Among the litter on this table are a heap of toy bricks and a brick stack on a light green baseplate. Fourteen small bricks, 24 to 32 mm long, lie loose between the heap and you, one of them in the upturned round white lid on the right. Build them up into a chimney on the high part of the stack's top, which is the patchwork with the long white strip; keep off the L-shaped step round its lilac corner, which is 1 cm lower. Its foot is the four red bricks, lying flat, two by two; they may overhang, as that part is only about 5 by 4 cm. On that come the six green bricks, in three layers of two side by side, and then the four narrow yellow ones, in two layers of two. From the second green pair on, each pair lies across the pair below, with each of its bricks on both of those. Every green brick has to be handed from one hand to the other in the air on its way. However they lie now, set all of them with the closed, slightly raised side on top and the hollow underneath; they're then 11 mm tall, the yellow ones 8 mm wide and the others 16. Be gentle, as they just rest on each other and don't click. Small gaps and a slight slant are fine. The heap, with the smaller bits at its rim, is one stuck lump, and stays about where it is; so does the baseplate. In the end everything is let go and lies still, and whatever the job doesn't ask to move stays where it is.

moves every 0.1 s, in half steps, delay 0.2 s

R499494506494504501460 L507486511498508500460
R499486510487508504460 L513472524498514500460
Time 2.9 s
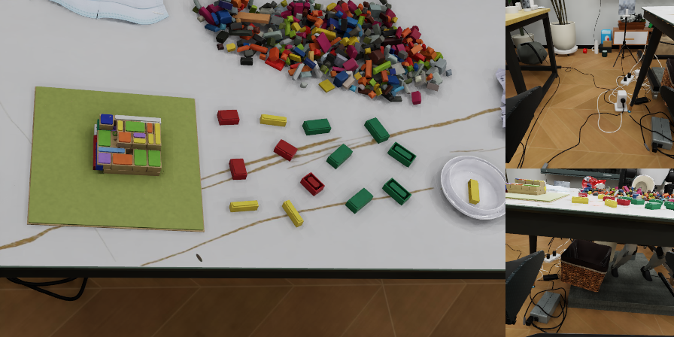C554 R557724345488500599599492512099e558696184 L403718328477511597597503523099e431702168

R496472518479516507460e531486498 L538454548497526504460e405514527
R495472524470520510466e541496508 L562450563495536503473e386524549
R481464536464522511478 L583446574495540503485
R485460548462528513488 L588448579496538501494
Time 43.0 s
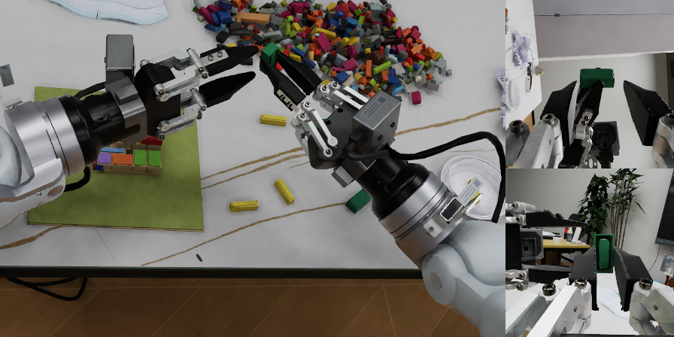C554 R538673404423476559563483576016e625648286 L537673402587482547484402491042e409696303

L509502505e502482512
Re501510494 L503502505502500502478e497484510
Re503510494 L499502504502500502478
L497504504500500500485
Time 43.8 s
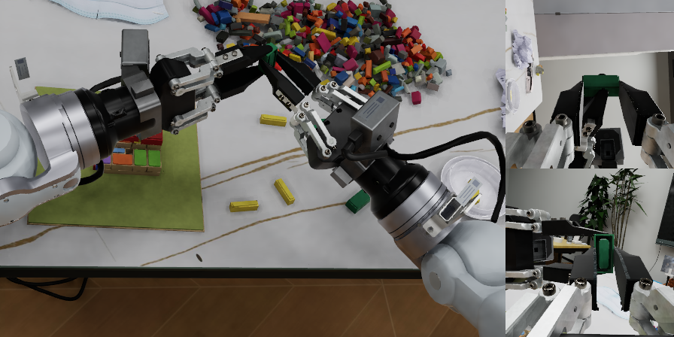C554 R537673404423476559563483576016e625649285 L540673403587482546485402491031e411693306

hold
R500500500500502500514
R500500500500502500511
R500500500500500502508
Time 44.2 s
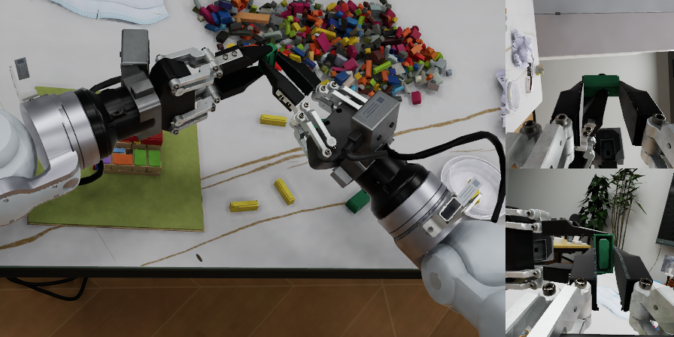C554 R537673404423476559563483576017e625650285 L540673403587482546485402491031e411693306

hold
R496500499
hold
hold
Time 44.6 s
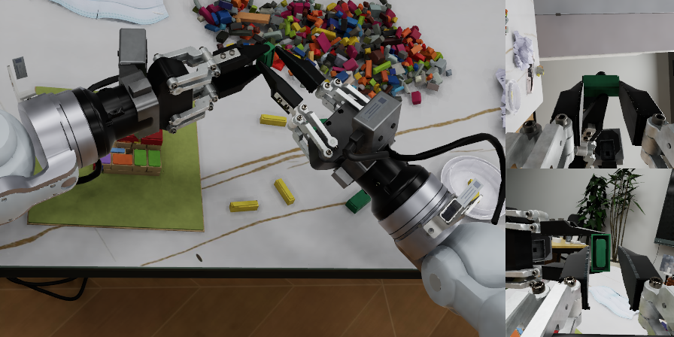C554 R538673404423476559564484575026e625650284 L539673404587482546485402491031e411693306

R500500498
R505500497
R514504490
R523508483
R533510482491504493500 L489498494507502505490
R539508483484506488500 L477496489517506508490e469474504
R551510497474510482500 L465506491532510519490e462460509
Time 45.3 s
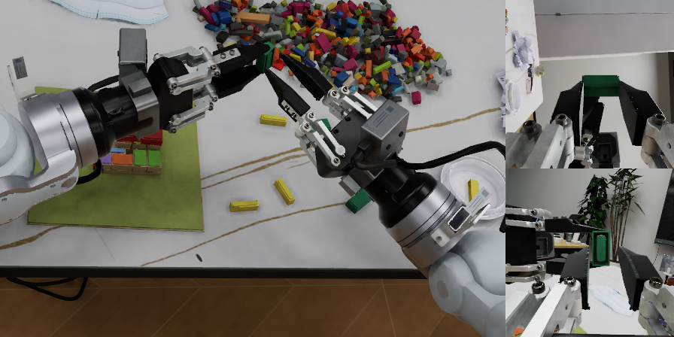C554 R541675401423479561564485576026e627649280 L539673403587482545486402489031e409692306

R553522509467512479500 L462520495543514528490
R562530521465514477506 L457532504548514531490
R565538529463514475506 L456540512550514531490
R569544538463514473500 L456550514550516533490
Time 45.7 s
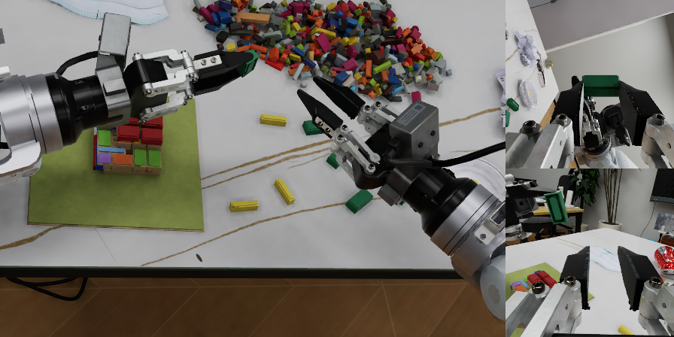C554 R553682403428506569568492572027e629646271 L532674400594485531499408461031e405684308

R573544542463516473500 L455552518550514533490
R573548544463516473500 L457552518552514533490
R568548546463514475500 L459554519552516533490
R568550548461514474500 L461554521552516533490
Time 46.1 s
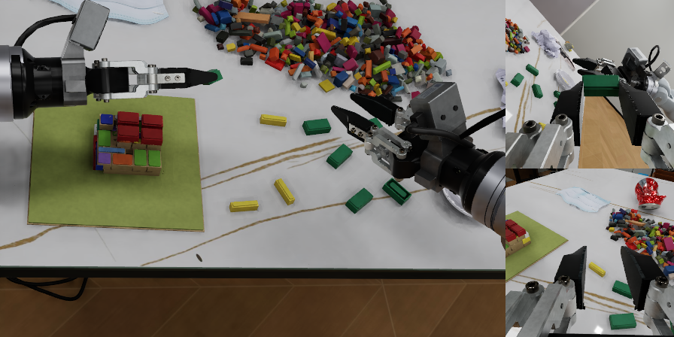C554 R567694410440541569575498566031e629645272 L525683401599499515510431428031e405674313

R568550550461516474500 L461554523552514533490
R558542546465516475500e473514575 L463554519552514531490
R551540539467514477500e469512578 L465550517552516531490
R534532531472512484500 L474544513545514528490
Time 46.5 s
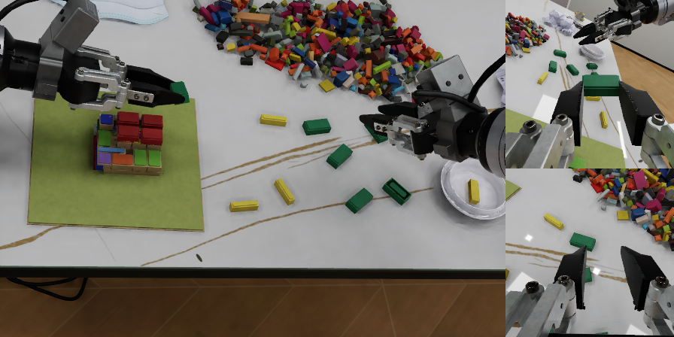C554 R580706418458570558581500559031e625645285 L518693403598518506511467406031e409665317

R527528524478512485500 L480536511539510524490
R520520515484508488500 L487530506528508518490
R519520507487506488500 L494524503516506512490
R516514502493504493500 L498514502509502505490e502508500
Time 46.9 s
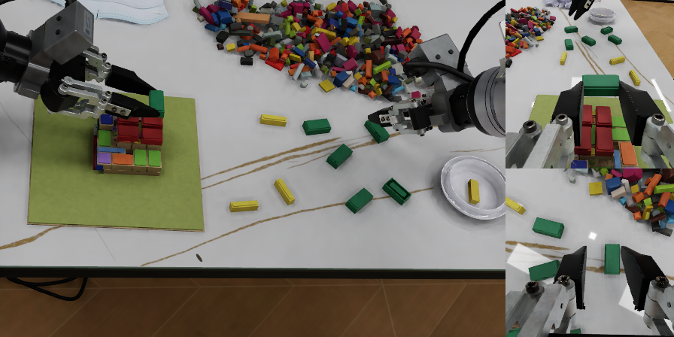C554 R583712423469582548585501553031e619641297 L514701405594533505506496400031e411661318

R510506499 L498508502e498512498
R506500501
L498504500
L498506500
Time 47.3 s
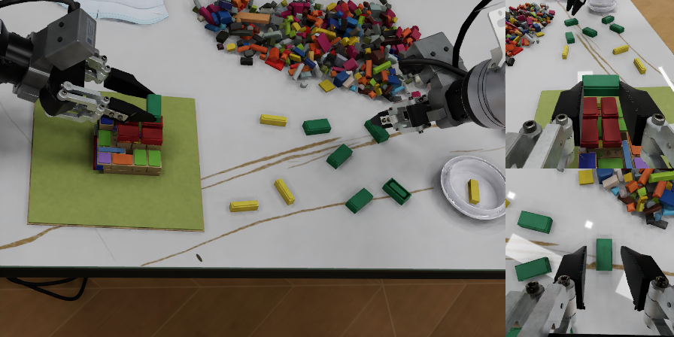C554 R585714424472584546585500552031e617636300 L514702405594535505505501400031e411661318

L498506500
L498504500
hold
hold
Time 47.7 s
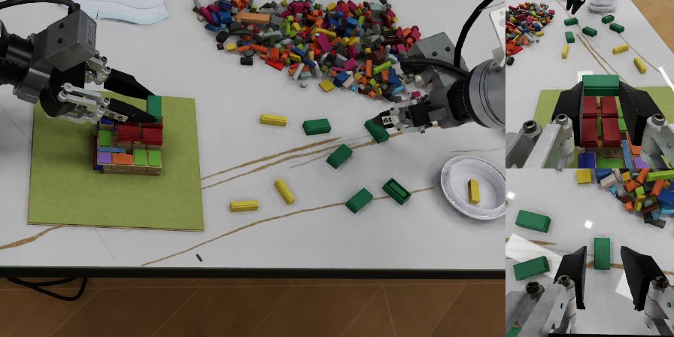C554 R585713424472584546586500552031e617636300 L514702405594535505505501400031e412661318

hold
R497512504 L500518502500500502506
R495526507 L500536502
R495532507 L500534500
R497528506 L498520500500498500500
R499518506e490486511 L500504500
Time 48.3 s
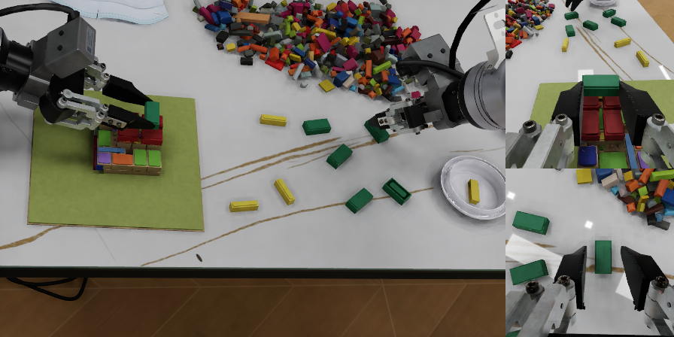C554 R585717425472584546585500552031e616636302 L514708405593536505505500400031e412663318

R499512504e491482509
R506506501500500498477
R504502501500500498477
R502500502500500500484
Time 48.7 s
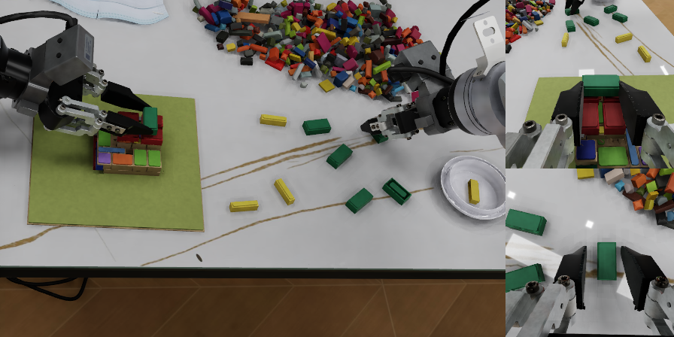C554 R584720425472584546585500552025e615635303 L514708405593535506506501400031e412663318

R500500502500500500494
R500500500500500500494
R500502500500500500494
L500500500500500500514
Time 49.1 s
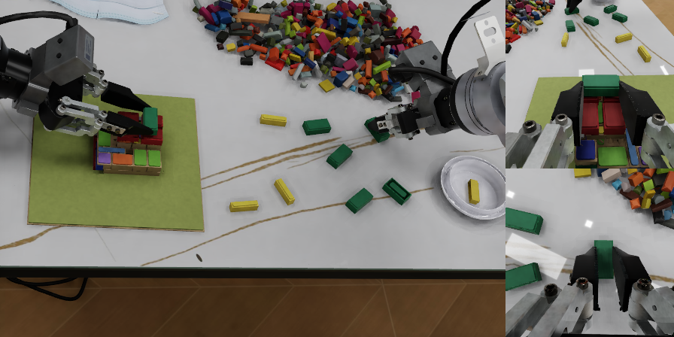C554 R584719426472584546585500552015e615635304 L514708405593535506506501400031e412663318

L500500500500500500508
L500500500500500500505
hold
hold
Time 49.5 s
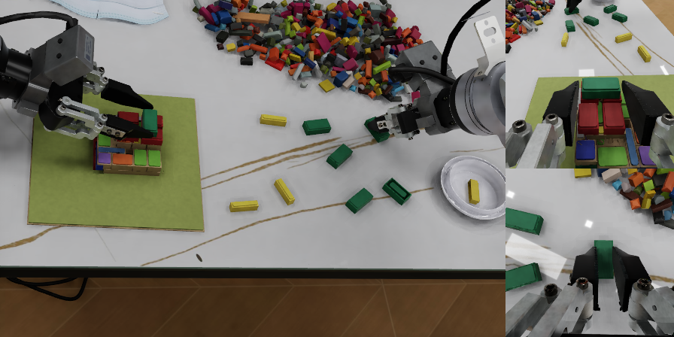C554 R584719426472584546585500552015e615634303 L514708405593535506506501400040e412663318

hold
R500488500
R500474500
R485454494504502503490 L496490499
R467442489506502503490 L490478501
R429444476507502505490e517476468 L494466499505492497500
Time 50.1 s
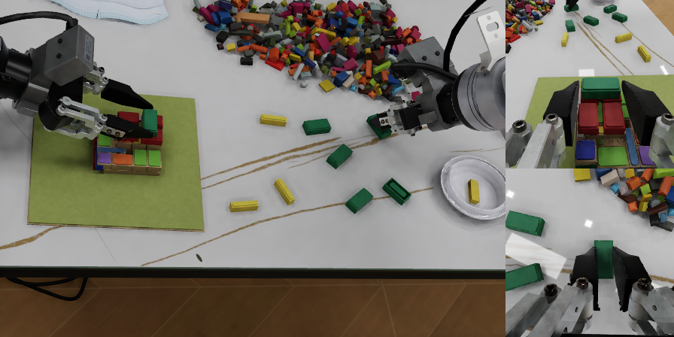C554 R584716425473584546586500551015e616633302 L514708405593535506506501400040e410663317

R394450465509502507490e513464467 L503458496507484495500
R378468449507498505490 L536464477511478491500
R378476447508498503490 L565468465518474488500e438532463
R376480447507500505490 L581484453516476488505e462548469
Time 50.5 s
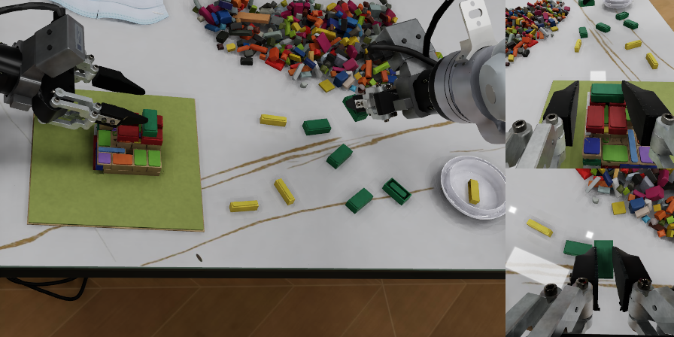C554 R567706420471580553588500548015e618630297 L513701408592532521521506402040e402664314

R374480448509498505490 L581492455514476488505
R391486453507498505490 L567496469513480492500
R409490457505500505490 L554500475511484493500
R438498469506500503490e493484505 L536504491507488495500
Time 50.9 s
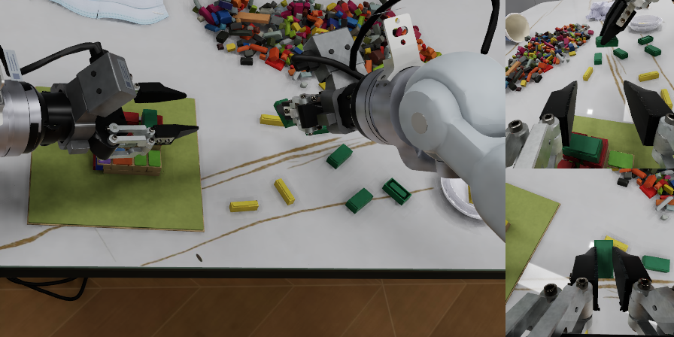C554 R545702411469576557588500547015e619629294 L527700402588522542539515409044e397670310

R453502475e493480505 L529508494503494496500
R482504487 L512504502
R493500495 L504502501
hold
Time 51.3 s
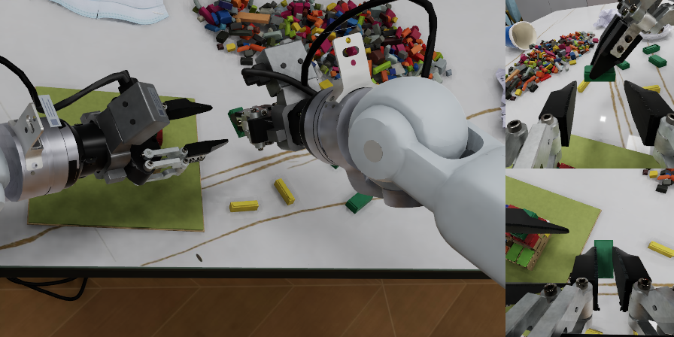C554 R536703406468574559588501547015e619627295 L533700401586518548545517413044e398674309

R498496502
R500496502
hold
hold
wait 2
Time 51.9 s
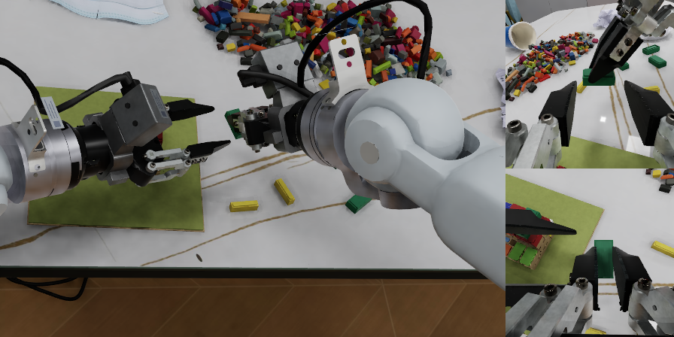C554 R536703406468574559588500547015e619627295 L533701401586518548545517413044e399674310

L509502507
L520504513
L524506513
Re494480501 L522506513498502500500
Re494474501 L513506510
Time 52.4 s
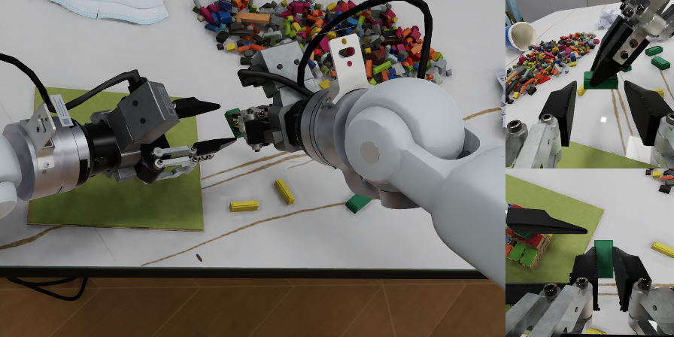C554 R536702406468574559588500547015e618626295 L536701403586518548546517413044e402674311

L509502507
L504500503500500500477
L504498499500500500477
L502498498500500500484
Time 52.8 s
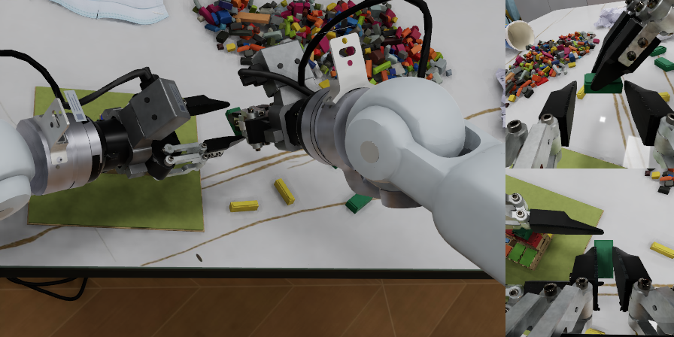C554 R536702407468574559588500547015e618624295 L538702405586519548545517412038e404675312

L500498498500500500491
L500498500500500500491
L500498500500500500491
hold
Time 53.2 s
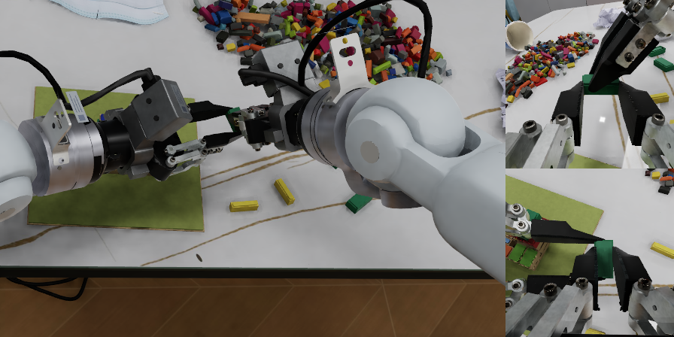C554 R536702407468574559588500547015e618624295 L538702404586519548545517412031e405675312

hold
R500500500500500500514
R500500500500500500512
R500500500500500500510
hold
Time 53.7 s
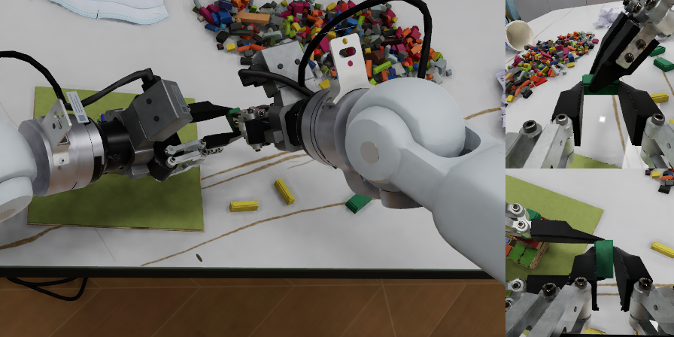C554 R536703406468574559588500547023e618624295 L538702404586519548545517412031e405675312

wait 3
R500498498
R501496496
R506486489e502482486
R508478483e505480478
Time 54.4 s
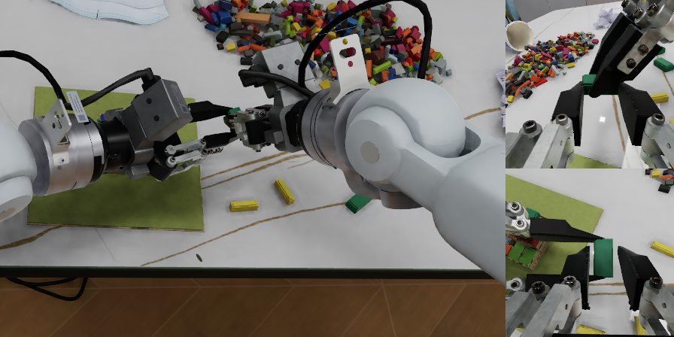C554 R536702406468574559588500547026e618623294 L538702404586519548545517412031e404674312

R529472478497494495500 L491494495498502500490
R548474472489490490500 L481486489498504498490
R589490484484488488500 L461482491496512497490
R614506494482486487500e485428480 L447482491492520497490
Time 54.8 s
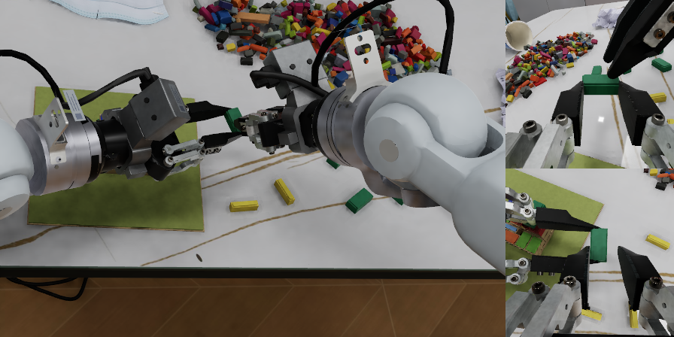C554 R541698401469578555586499551026e619619290 L536701404586519547544516412031e402673312

R641528499480488483505 L422486507490524499490
R645536502482488483505 L409494516490528499490
R637542503482490485500 L410504526490526497490e510504503
R633542504482488485500e463462537 L413512530490524497490e529510512
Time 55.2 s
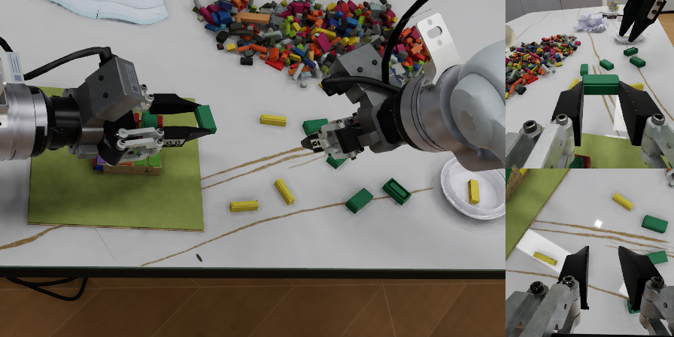C554 R564702399471587539579499562029e616611289 L524698400595519526525509404031e399671311

R613544503482488485500e450460552 L434522525490520499490
R602544504482490483500 L448524525490516499490
R566540503487492488500 L469522520494510499490
R540534505491496491500 L479524517498504500490
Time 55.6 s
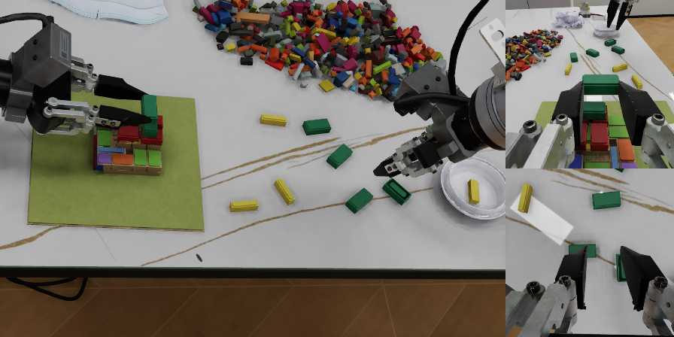C554 R585709399476594525572500570030e610606295 L511700403598518507507501400031e404671313

R516522502494498497500e476494525 L489516509
R506508501e484492514 L497508504
R506504497 L500504500
R503504496
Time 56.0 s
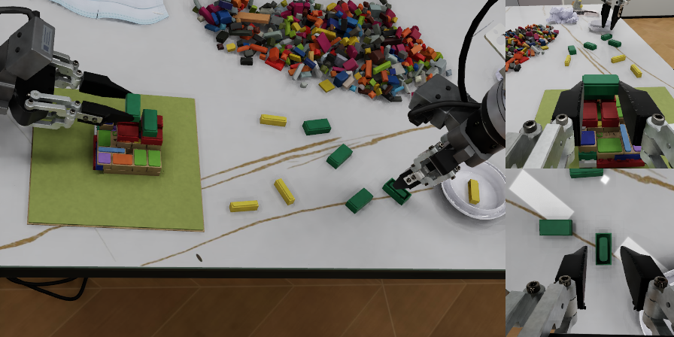C554 R590713400478595522570500571030e606605301 L508703405598518505505501400031e410671315

hold
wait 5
R498512502 L502518500500500500507
R496524501500498500500 L506534501
R498530502 L504532501
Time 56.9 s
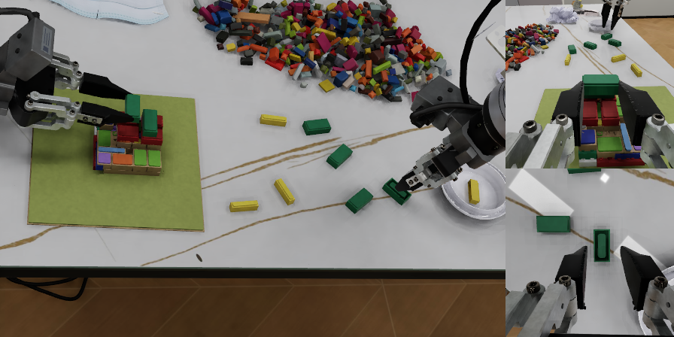C554 R590714400478595521570500571030e605605302 L509703405598518505505501400031e411672316

R497526504 L500520502
R497518506e484496516 L498508502
R499510504e482490514 L498504500
R506504503501498496478 L500504498
